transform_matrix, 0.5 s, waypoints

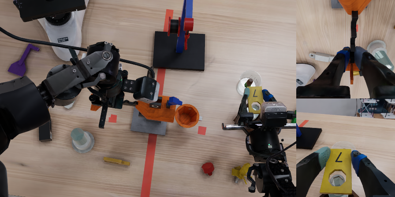R 369 -219 95, 97 14 -21, 14 -99 -1, 33. L 307 91 108, 0 -1 -100, -100 2 0, 6. Camera 56 -18 910, 31 4 -95, 12 -99 0
right matrix: 0.211 0.139 0.967 0.369 0.017 -0.990 0.139 -0.219 0.977 -0.013 -0.212 0.095; gripper: 0.033
left matrix: -0.023 -1.000 0.000 0.307 -1.000 0.023 -0.010 0.091 0.010 0.000 -1.000 0.108; gripper: 0.006

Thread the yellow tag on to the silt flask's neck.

right matrix: 0.224 0.136 0.965 0.368 0.024 -0.991 0.134 -0.218 0.974 -0.007 -0.225 0.074; gripper: 0.000
left matrix: -0.022 -1.000 0.000 0.307 -1.000 0.022 -0.012 0.091 0.012 0.000 -1.000 0.108; gripper: 0.000
